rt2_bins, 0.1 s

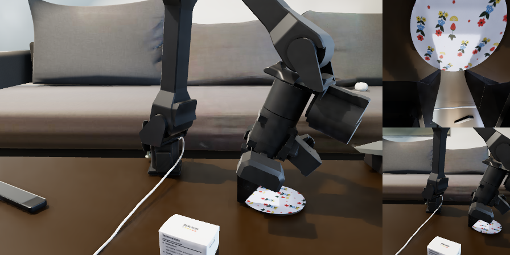R 119 141 16, -9 -34 -93, 98 -20 -2, 40. Camera 606 67 259, -96 -2 -27, -2 100 -1

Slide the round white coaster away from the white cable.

0 129 131 128 128 128 130 136
